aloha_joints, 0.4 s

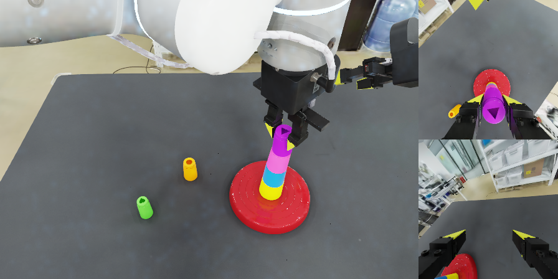R joints 29 -27 -25 122 -13 88 -1, 694 -257 189, 53 53 -66, 34 -85 -40, 85. L joints -33 -56 5 82 35 25 2, 532 -89 200, 7 -10 -99, -78 -62 1, 33. Camera 181 30 592, 66 2 -75, 0 -100 -2
[-0.569, -0.982, 0.094, 1.438, 0.610, 0.445, 0.043, 0.39, 0.503, -0.471, -0.440, 2.134, -0.234, 1.535, -0.016, 1.00]

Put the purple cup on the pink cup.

[-0.593, -1.034, 0.108, 1.353, 0.594, 0.319, 0.058, 0.22, 0.503, -0.471, -0.440, 2.134, -0.234, 1.535, -0.016, 1.00]
